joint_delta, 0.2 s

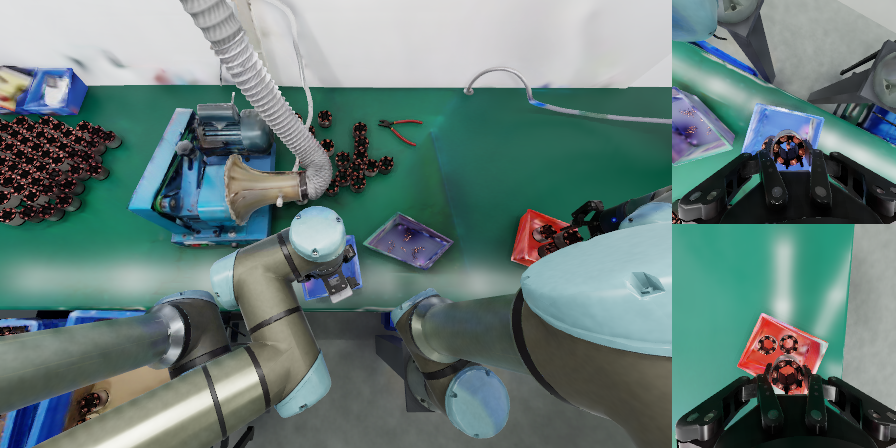R joints 27 -87 118 -121 -90 -153, 329 -596 132, 0 1 -100, -100 -1 0, 50. L joints 25 -109 136 -118 -90 -89, 254 27 134, -1 -1 -100, -43 90 0, 50. Camera 150 6 788, 32 0 -95, 0 -100 0

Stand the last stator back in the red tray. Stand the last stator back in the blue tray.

R503502503493500503485 L499507503489501498485
